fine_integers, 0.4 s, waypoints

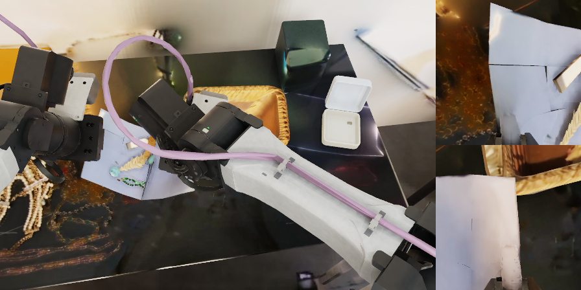R 298 -47 181, 42 -1 -91, -26 -96 -11, 9. L 335 120 191, 37 -22 -90, -23 -96 14, 8. Camera -13 -18 834, 44 -10 -89, -12 -99 5
29753,-4742,18140,-29815,4297,-6647,868,33547,11997,19097,28761,-3001,6022,831

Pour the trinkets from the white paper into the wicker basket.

34259,-9359,18947,-29658,2848,-6329,542,37045,7152,18930,29168,-1920,5793,418
